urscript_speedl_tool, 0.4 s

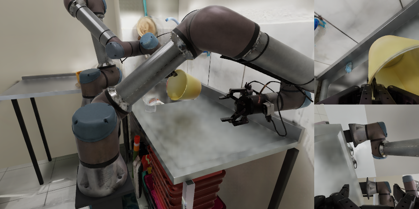R 254 291 657, -98 18 7, -17 -98 14, 88. L 106 237 1058, 49 66 57, 8 62 -78, 4. Camera 442, 0 38 92, 100 0 0

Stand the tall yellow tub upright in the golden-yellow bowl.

speedl(in_tool([0.000, 0.000, 0.000, 0.00, 0.00, 0.00]), a=5) # right
rq_move(0) # right
speedl(in_tool([-0.166, -0.220, 0.033, 0.06, -0.35, 0.16]), a=5) # left
rq_move(254) # left
